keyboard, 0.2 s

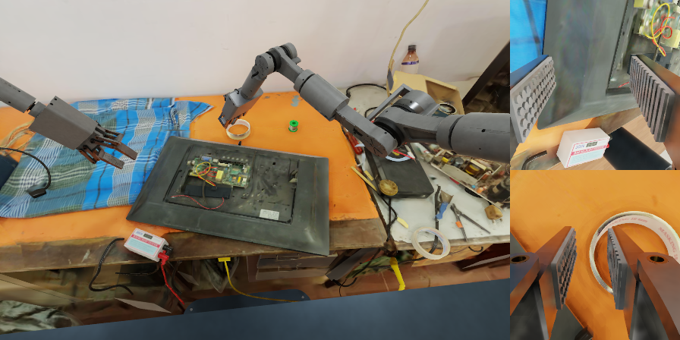R -86 566 635, -34 86 38, 75 0 66, 21. L -345 506 418, 59 81 0, 81 -59 5, 51. Base. Head -6 53. Camera 634, 1 80 60, 100 -1 0

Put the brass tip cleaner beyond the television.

R> r1 L> z3
